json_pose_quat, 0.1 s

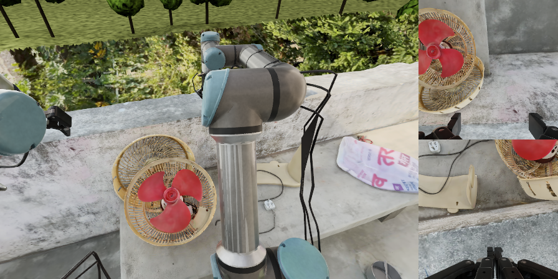R 738 -207 409, 1 0 -100, 10 100 0, 5. L 374 307 600, 44 0 -90, -1 100 0, 88. Camera -121 -1 937, 74 -17 -65, -23 -97 0
{"right": {"position": [0.738, -0.207, 0.409], "rotation": [0.004, 0.048, 0.999, 0.000], "gripper": 0.005}, "left": {"position": [0.374, 0.307, 0.600], "rotation": [0.225, -0.008, 0.974, 0.000], "gripper": 0.088}}

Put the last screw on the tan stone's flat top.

{"right": {"position": [0.744, -0.235, 0.453], "rotation": [0.005, 0.049, 0.999, 0.000], "gripper": 0.000}}
